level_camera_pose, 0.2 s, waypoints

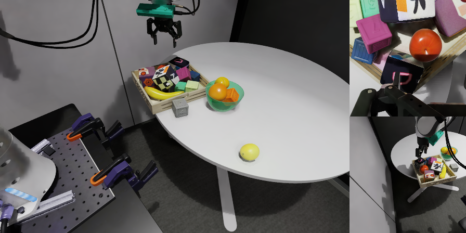R -43 333 764, 3 100 2, -94 2 34, 89. Camera 504, 0 72 70, 100 0 0
R489583441503600502406502534089

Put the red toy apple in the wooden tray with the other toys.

R487581438500600499406500534089
